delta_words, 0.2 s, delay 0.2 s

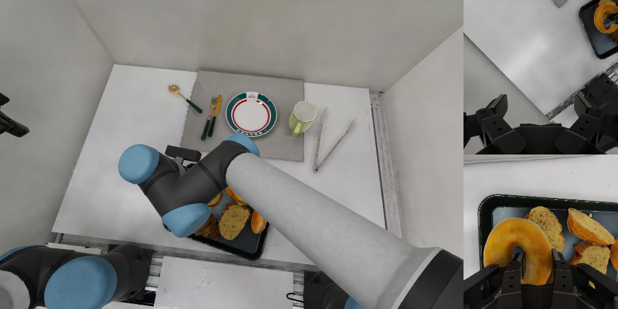R -105 665 130, 25 97 3, 93 -23 -27, 30. L -415 358 206, 1 100 -2, 68 -1 -74, 85. Camera 765, 0 94 34, 100 0 0

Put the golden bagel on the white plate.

R right 58 away 105 tipaway 6 cw 12 tipleft 3 open 1 L right 0
